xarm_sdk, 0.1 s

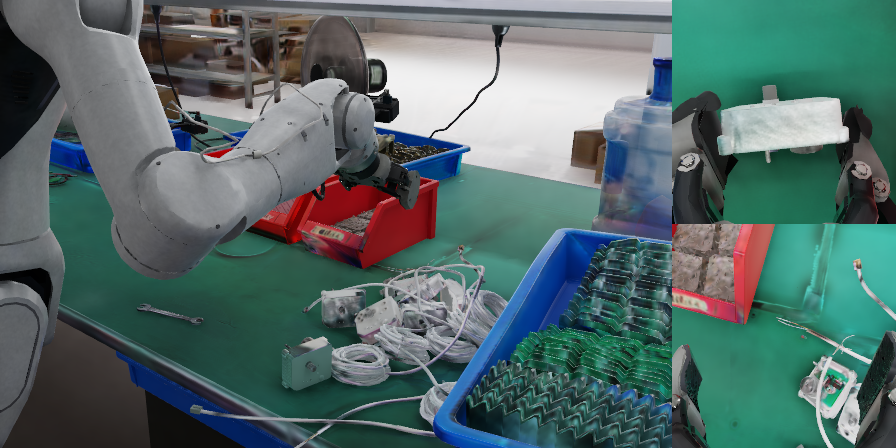R 457 -346 173, 76 20 -62, 25 -97 0, 109. L 609 335 24, 58 -6 -81, -10 -100 0, 74. Camera -477 -1029 525, 72 61 -33, 64 -77 0
right.set_servo_cartesian([457.4, -345.6, 173.0, -179.6, -51.9, 13.9])
right.set_gripper_position(773)
left.set_servo_cartesian([609.3, 335.1, 24.4, 179.7, -35.9, -5.5])
left.set_gripper_position(521)

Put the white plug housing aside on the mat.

right.set_servo_cartesian([484.7, -328.7, 168.6, -176.9, -46.9, 10.3])
right.set_gripper_position(470)
left.set_servo_cartesian([608.8, 334.1, 23.4, 179.6, -35.9, -5.3])
left.set_gripper_position(712)
